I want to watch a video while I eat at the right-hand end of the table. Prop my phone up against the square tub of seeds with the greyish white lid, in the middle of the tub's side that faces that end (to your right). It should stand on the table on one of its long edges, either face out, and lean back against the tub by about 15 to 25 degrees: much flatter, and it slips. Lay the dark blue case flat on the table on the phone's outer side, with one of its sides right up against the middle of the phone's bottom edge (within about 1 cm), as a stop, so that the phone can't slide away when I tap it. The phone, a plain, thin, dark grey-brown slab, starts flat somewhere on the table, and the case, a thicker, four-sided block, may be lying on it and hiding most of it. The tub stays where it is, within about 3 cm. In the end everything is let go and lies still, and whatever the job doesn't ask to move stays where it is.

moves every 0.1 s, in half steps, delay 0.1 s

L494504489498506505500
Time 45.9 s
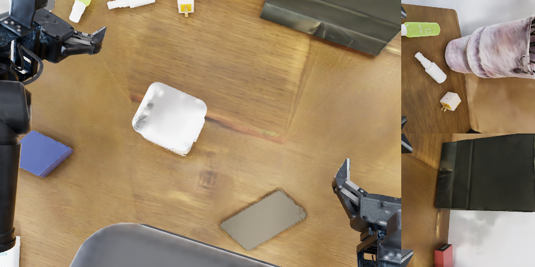C578 R574691280518526595598499482107e541646151 L447694347545559567583499445107e421658227

L491506478498512510500
L482512462496522518500e422478489
L478518448493530522500e404470489
L470520443493532526500
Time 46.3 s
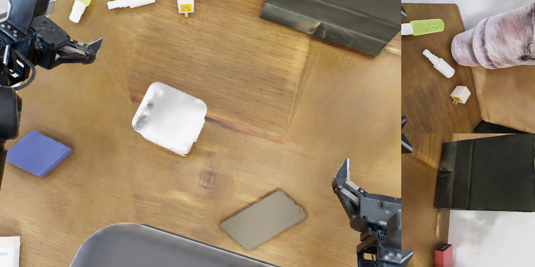C578 R574691280518526595598499482107e541646151 L444696341548565559574506433107e411655226

L477520442492532524500
L475520443493532526500
L473520444493532526500
L477520442492532524500
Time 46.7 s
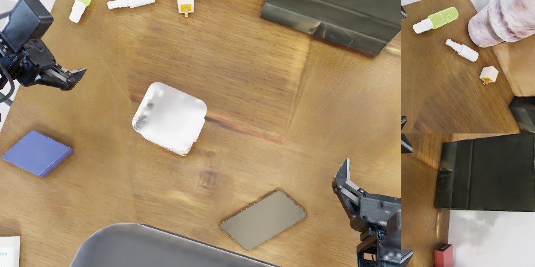C578 R574691280518526595598499482107e541646151 L439700329547576544555514418107e397648224

L475518443494532523500
L475520443494532523500
L475520443492532524500
L477520442492532524500
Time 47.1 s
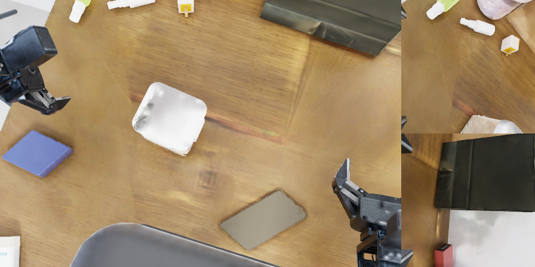C578 R574691280518526595598499482107e541646151 L434703319542585531532518407107e386640223

L476520445492532524500
L476522445492532524500
L478522448492532524500
L478526444492532524500
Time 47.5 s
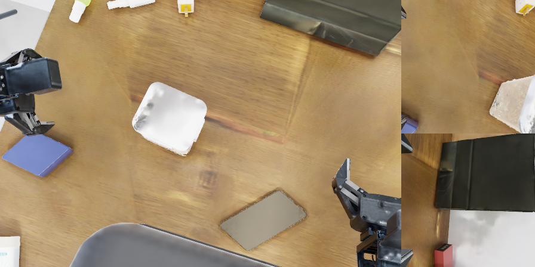C578 R574691280518526595598499482107e541646151 L429707309532593518507517402107e378632225

L478528444492532524500
L477530442491532522500
L478530444491532522500
L486520464494518514500
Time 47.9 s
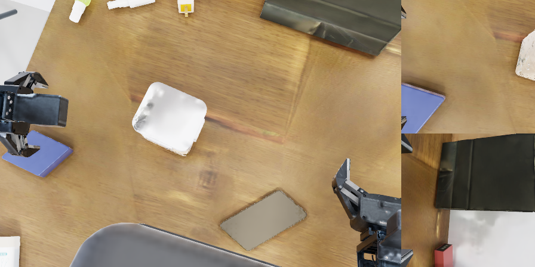C578 R574691280518526595598499482107e541646151 L423712298518598508483511402107e373625228

L491520469495516512500
L488520468496520513500
L487522466494520514500
L492514480496512509500
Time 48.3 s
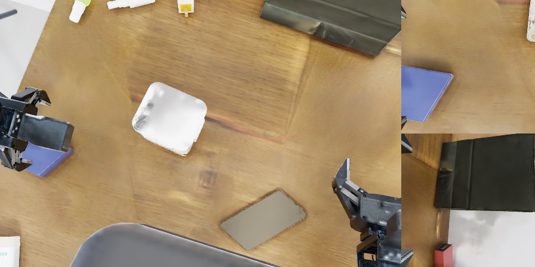C578 R574691280518526595598499482107e541646151 L421716292510599503470506405107e371622230

L494510485498510505500
L492510488499510507500
L492512484497510508500
L493510486497508508500
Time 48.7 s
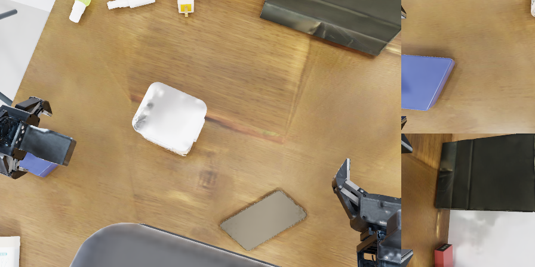C578 R574691280518526595598499482107e541646151 L420718289505600501463503407107e370621232

L493508490498508505500
L494508489498508505500
L493508490499508507500
L495506491498506505500
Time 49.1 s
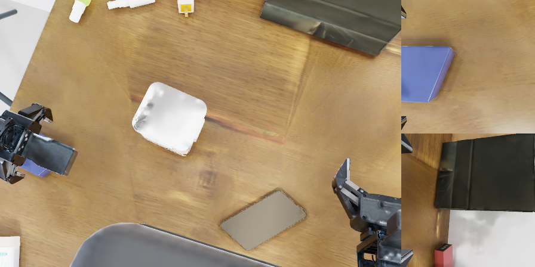C578 R574691280518526595598499482107e541646151 L419720287501600500458501409107e370620233

L496502497
hold
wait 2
L497510499
L495518496
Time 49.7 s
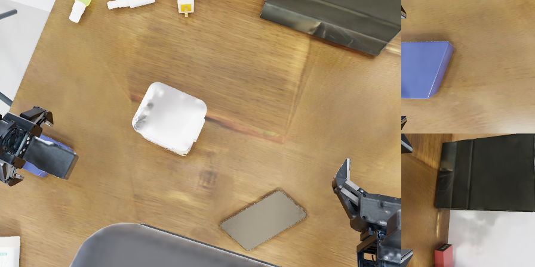C578 R574691280518526595598499482107e541646151 L418721287499600500457500410107e370620233

L498514496
L501514497501498497493
L502514499501498497493
L500516496500500500495
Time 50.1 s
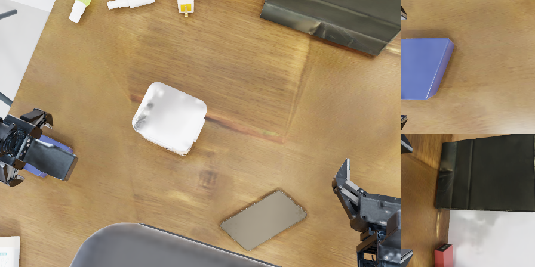C578 R574691280518526595598499482107e541646151 L417724286500600500458500409101e371622233

L502514499
L504514498
L503512501
L503508501499500498460
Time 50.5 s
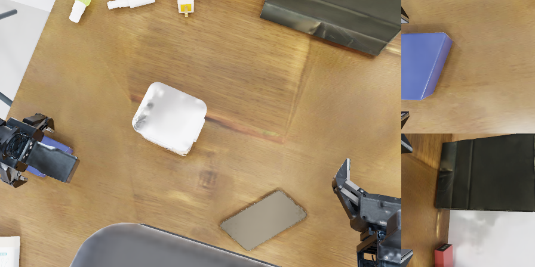C578 R574691280518526595598499482107e541646151 L417726286500600500457500410100e372623233

L503504501499500498460
L502502499500500500460
L502502499500500500460
L504502498500500500460
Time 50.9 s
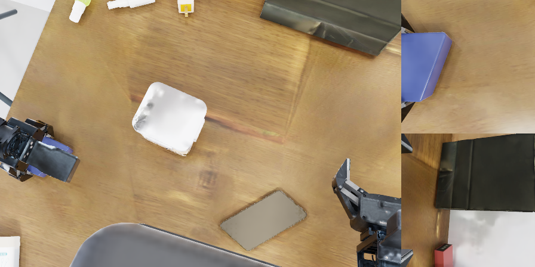C578 R574691280518526595598499482107e541646151 L417727286500600500457500410075e372624233

L504502498500500500460
hold
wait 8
L504476495
L508450494
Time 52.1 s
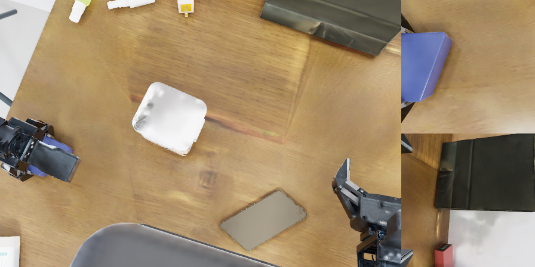C578 R574691280518526595598499482107e541646151 L418726286500600500458500409075e372623232

L534454487498498492490
L557472475494494485490
L565482469493494483490
L566484470494494485490
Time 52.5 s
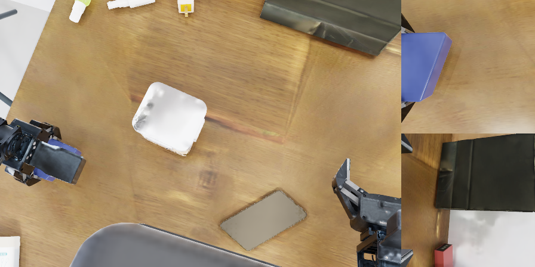C578 R574691280518526595598499482107e541646151 L427719282508600498460501408075e371623230

L568488469494494485490
L572488469494494485490
L571490472494494485490
L572490474495496487490
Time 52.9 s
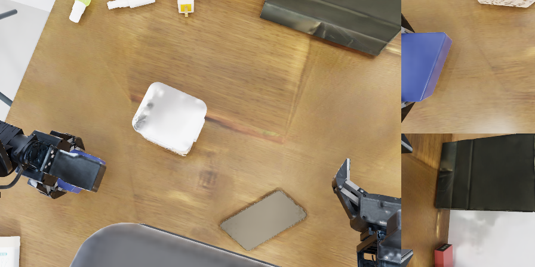C578 R574691280518526595598499482107e541646151 L440717276518598494465500406075e375628227

L570490475495494487490
L573492476495494491490
L572494474495496496490
L577494476497496495490
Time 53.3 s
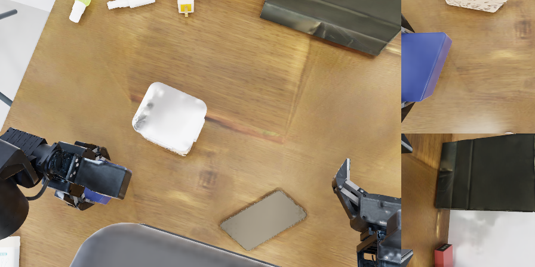C578 R574691280518526595598499482107e541646151 L454716270523597491469498405075e381635224

L576494476497496495490
L577494474495496496490
L575496475495494496490
L575498475495494496490
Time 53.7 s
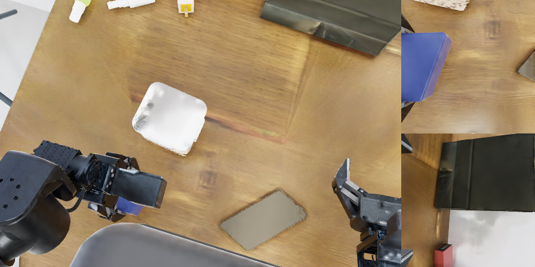C578 R574691280518526595598499482107e541646151 L468716265526596490473497404075e390644223

L573498476496496497490
L573496476496496497490
L573498476495494496490
L574498477495494496490
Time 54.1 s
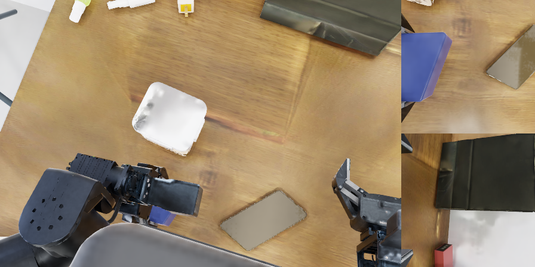C578 R574691280518526595598499482107e541646151 L482715260528595488477494403075e402651222

L572498478495496498490
L576500485494494497490
L578502493495492496490
L573502498495492496490
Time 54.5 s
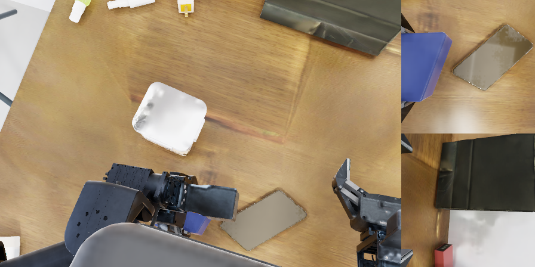C578 R574691280518526595598499482107e541646151 L497716257530594486482491402075e416657223

L567504517501494506490
L560508537507492519490
L561506543509494518490e590510568
L546508555509496518490e574502574
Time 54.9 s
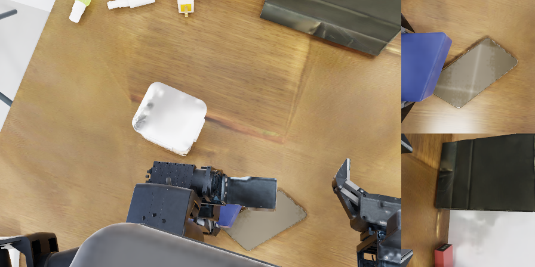C578 R574691280518526595598499482107e541646151 L509718261522597489489491401075e431659229

L530508570510496520490
L523508571509494518490
L515504546506496511490
L512502536506498508490
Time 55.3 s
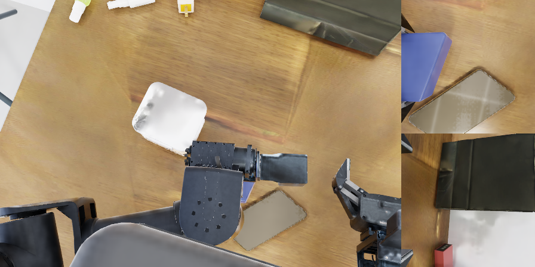C578 R574691280518526595598499482107e541646151 L513720273511599495492496400075e443659239

L509504534505498509490
L510502533504496507490e526490534
L507502530504496507490e523490531
L508500528505500506490
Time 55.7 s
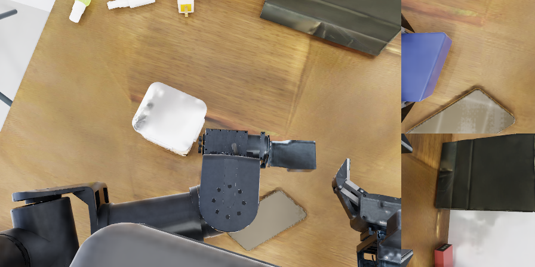C578 R574691280518526595598499482107e541646151 L515721279505600497495498400075e449658244

L507500519
L507500517502498504490
L504500516
L505500518502498504490
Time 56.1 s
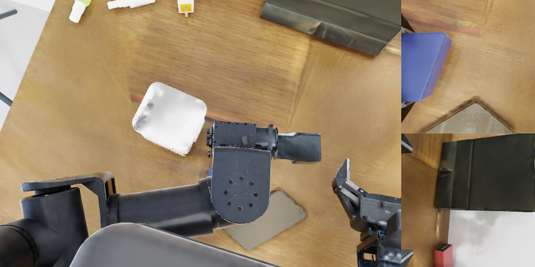C578 R574691280518526595598499482107e541646151 L516721282502600499496499400075e452656247

L504502516502498504490
L505498513
L504496507
hold
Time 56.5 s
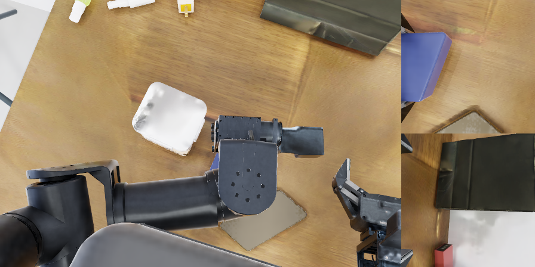C578 R574691280518526595598499482107e541646151 L516722284500600500496500400075e453655250

hold
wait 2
L497506506
L492512511501502502490
L490512512
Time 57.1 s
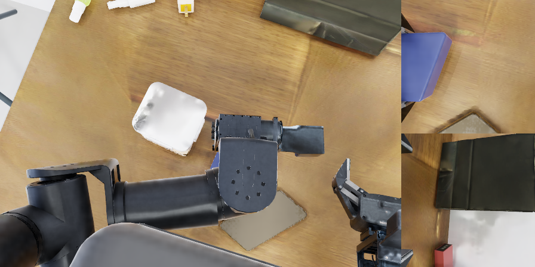C578 R574691280518526595598499482107e541646151 L516723285500600500496500400075e453655251

L492514506
L492514506
L492516502
L495516503
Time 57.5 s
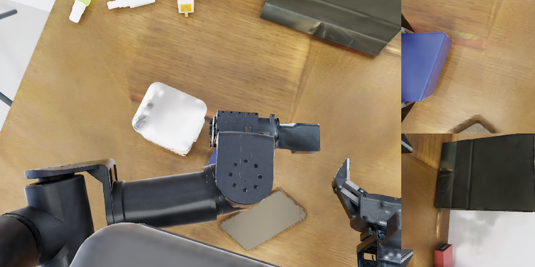C578 R574691280518526595598499482107e541646151 L515725287500600501495501400075e453655250

L494514501
L496508502500500500518
L497506499500500500518
L499504498500500500516
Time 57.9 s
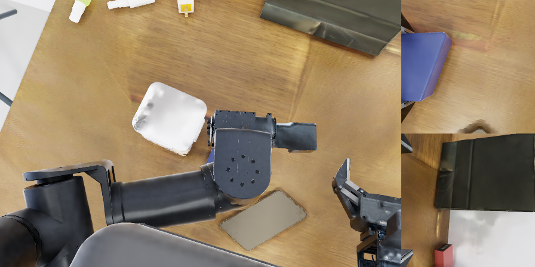C578 R574691280518526595598499482107e541646151 L514727288500600501496501400087e452655250

L498502496499500498505
hold
hold
hold
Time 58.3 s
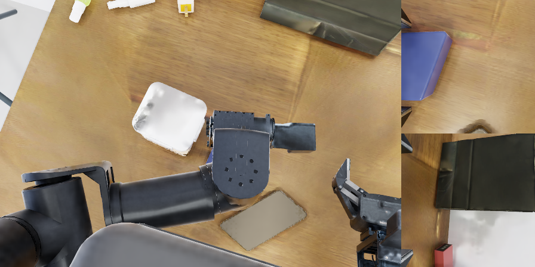C578 R574691280518526595598499482107e540646150 L514727287500600500496500400092e452655250

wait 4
R493506495495504503500 L502484499
R488510490492508506500 L504466498
R472518481484512513500e508486480 L504446491503502492500
R464528474478518518500e511484478 L501436481502502483500
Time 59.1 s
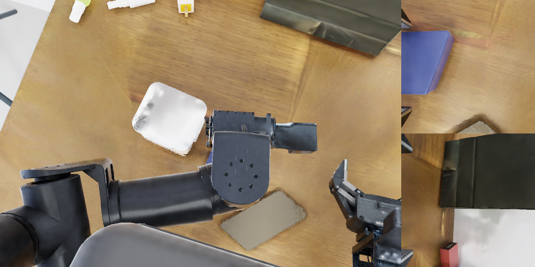C578 R573694278523534591597503475107e539645150 L514721286503600500495500400092e449656250

R468516483486508512500 L500460482502502487500
R468516481484510513500 L495470469503502480493
R466526473477518516500e496494493 L493464452501504468493
R454526472477520521500e498496496 L482458444499504464490
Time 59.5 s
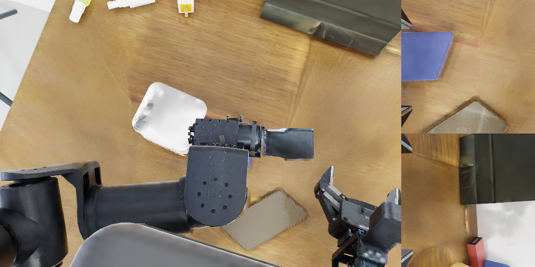C578 R566699272528550582592509463107e538644148 L514712280519598502493504400087e439657246

R456528471476516519500 L478456448501502463493
R456528471474518520500 L478466462492488472492e444506419
R457528473474520520500e477506512 L476476472481476481495
R458526475477522521500e486510516 L484478481480472483493
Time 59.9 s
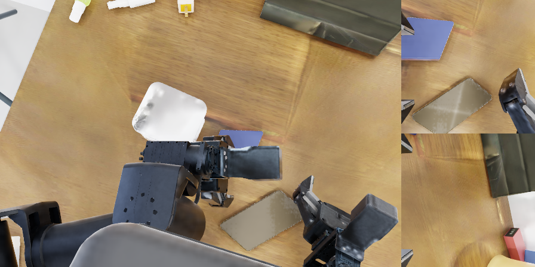C578 R557706265530569566584513448107e534644149 L510705272539592500501500400077e427659233

R459524478478518518500 L482478487483470484495
R459524481476520519500 L483476489480470483492
R459524483476522519500 L480476488480470483494
R460528487476520519500e513522529 L478476491481470485492
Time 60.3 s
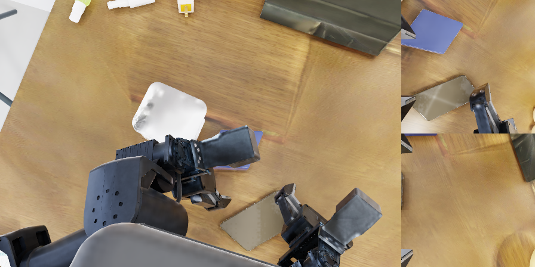C578 R549712260528584547573513433107e530646154 L506700270550587498520486403069e426659222

R457532486476518519500e518522531 L477478490480470483494
R459532490477518516500 L478476493480470483492e513492439
R455534492476520519500 L476476492481468485495
R470518500486512512500e524516524 L487486496488480490500
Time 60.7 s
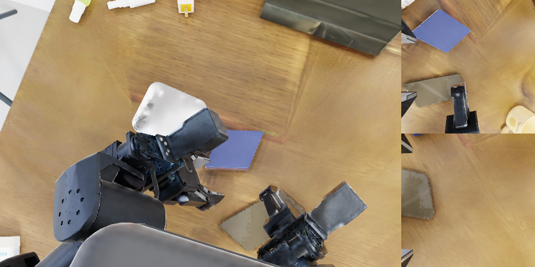C578 R539719255520594526560509421107e532650159 L502695269560580498538470412060e427658212

R479516502488508508500e518514522 L488490495489484492495
R474522498485510510500 L488486495488482490495
R470520500486512512500 L487486493488482490500
R483510502493508508500e519510515 L491492496493490495500
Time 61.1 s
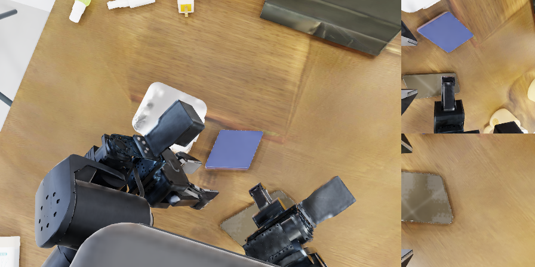C578 R534723255515598515554505416107e534653164 L500692268565576500545461420055e430656206

R488508502494504505500e526508511 L494492497493492495495
R490512498491504505500 L494492497493490495495
R487510500493506504500 L494492497493490495500
R487508500494506505500e522506511 L495494496495492494500
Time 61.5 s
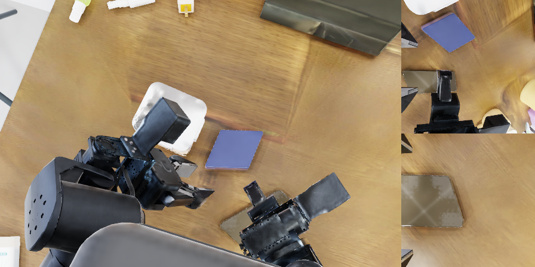C578 R532725254512599510550503413107e536654167 L498691268567574500548456424051e431655203

R487508500494506505500e533508512 L495494498495492496500
R496510500494502501500 L495494498496492497500e496498497
R488508499495502503500 L496492497495492496500
R491506500497504504500e527504509 L495496498496494497500
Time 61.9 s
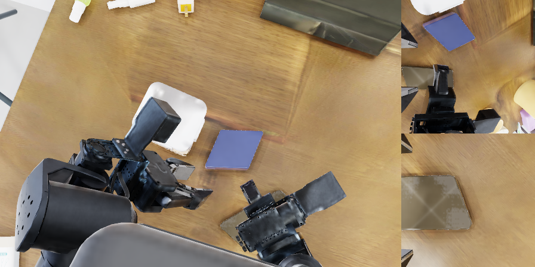C578 R529727254509599505547500412107e539655169 L497689267570572502551453428051e431655201

R496502502e529504508
R507502501
hold
hold
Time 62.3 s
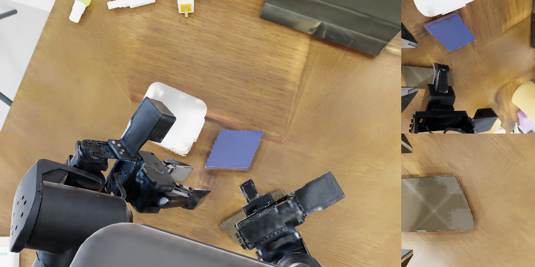C578 R529727254508600505546501411107e542656170 L497689267570572502551452429051e431654200

hold
R500504500496498502500
R501508497496498505500
R506510499497498506488e542504512
R508514498496498509488e554504513
R512514498497496506491
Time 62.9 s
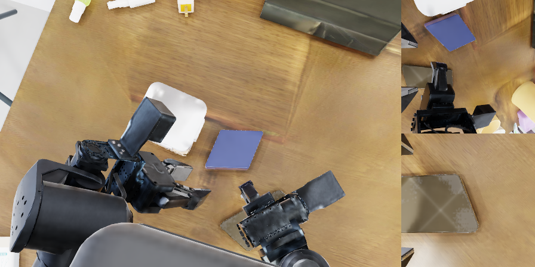C578 R528729253502600501547500412097e546656171 L497689267570572502552452429051e431654200

R507508501
R504504500498500501465e530500509
R503504501498500501465e535500511
R505502502501498497474
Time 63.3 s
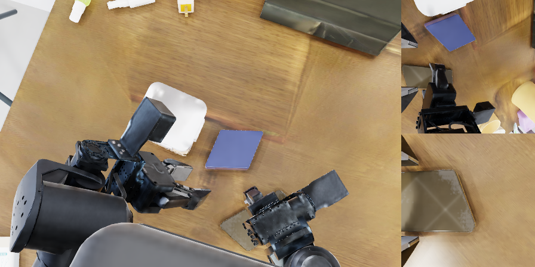C578 R529730253499600499547500412073e552656173 L497689267570572502552452429051e431654200

R503500501501500497488
R501500502500500500488
R501500502500500500488
hold
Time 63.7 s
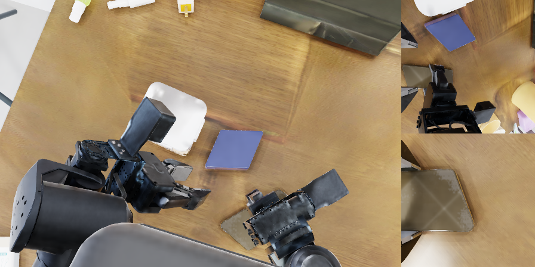C578 R529730253500600500548500412073e554656173 L497689267570572502552452429051e431654200

hold
R499478503506500503490
R497456504513498507490
R491452514523496513490
R486460521528496519490e540482468
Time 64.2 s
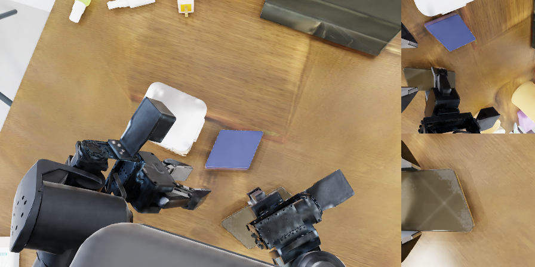C578 R528724255495599510549511413073e556655170 L497689267570572502552452429051e431654200

R485464523531496520490e542480472
R484466526532494519490
R479468524531494520490
R482468525531496520490
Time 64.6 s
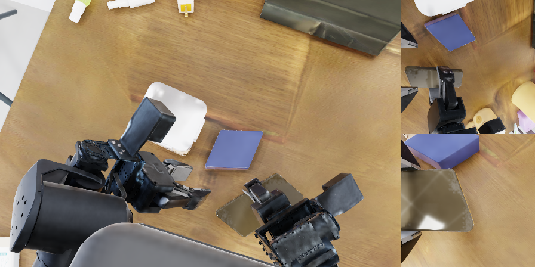C578 R525717262479592532548538421073e563651165 L497689267570572502552452429051e431654200

R483466527532496522490
R484466526531496520490
R484468526531496520490
R480468526531494520490
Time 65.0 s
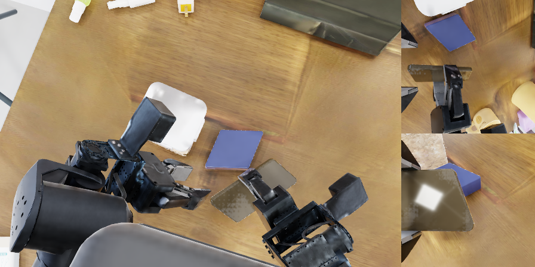C578 R521709269464577553541564435073e566649161 L497689267570572502552452429051e431654200

R482470525531496520490
R483470527531496520490
R483470527531496520490
R483470529531496520490
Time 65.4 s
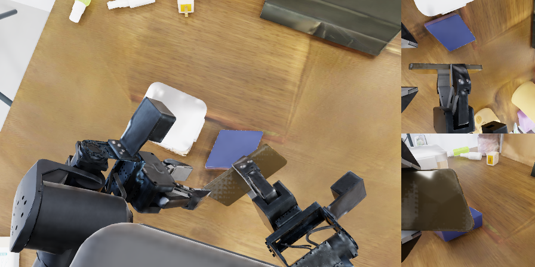C578 R516702275452556567532583454073e568648161 L497689267570572502552452429051e431654200

R491482518517498511490
R500496504
hold
hold
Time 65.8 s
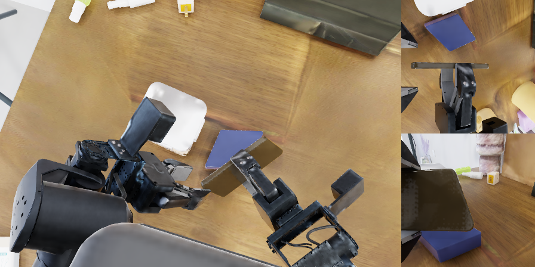C578 R516701277449549571528587460073e568648161 L497689267570572502552452429051e431654201

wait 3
L513514502500502500492
L522526502498502501492
L518524504498500501495
L516518505500500500486
L513516504502500499487
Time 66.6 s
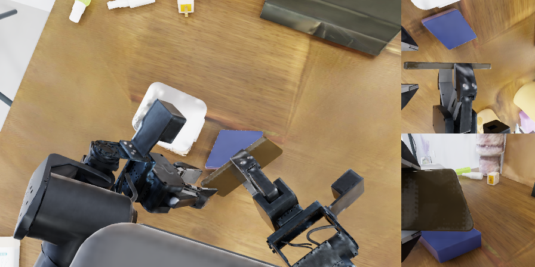C578 R516700277449549571528587460073e568648161 L501694267570572501551451430039e431655202

L513514502502500499492
L510514502
L509512500
L510512502
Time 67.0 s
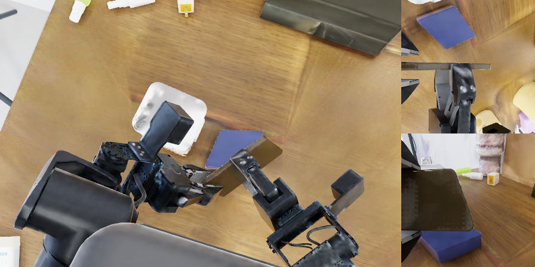C578 R516700277449549571528587460073e568648161 L503696267570571501551451430031e431655202

L511512503
L506508503
L504504503500500500469
L504502503500500500469
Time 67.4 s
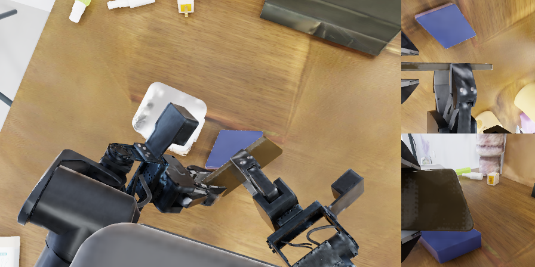C578 R516700277449549571528587460073e568648161 L505698267570571501551451430019e431655202

L502502504500502500481
L503500501500502500491
L500500500500500500491
L502500499500500500491
